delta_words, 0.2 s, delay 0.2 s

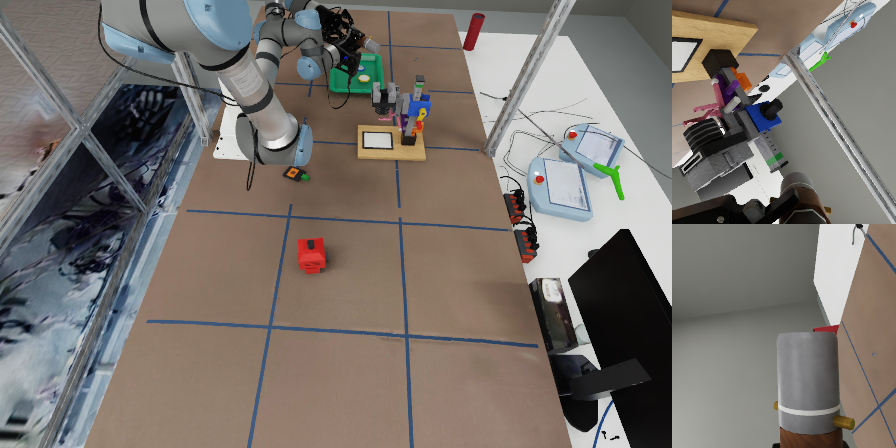R 99 673 1301, 61 10 79, -16 99 0, 37. L 74 669 1325, 79 13 -60, 57 -54 62, 31. Camera 1005, 1 82 57, 100 -1 0

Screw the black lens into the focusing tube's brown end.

R right 0 close 37 L away 1 tipaway 2 tipright 2 close 31
